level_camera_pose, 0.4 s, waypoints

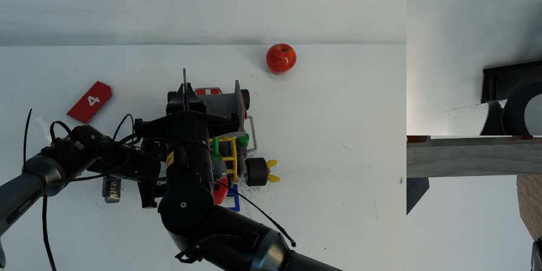R -27 404 329, -7 20 98, -100 0 -7, 4. L -59 618 290, 60 78 17, -5 -18 98, 54. Camera 684, 0 85 53, 100 0 0
R493601332493520598400500493004 L485654323560578517495482598054

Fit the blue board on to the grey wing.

R493604332493521598400500493000 L485654323560578517495482598013
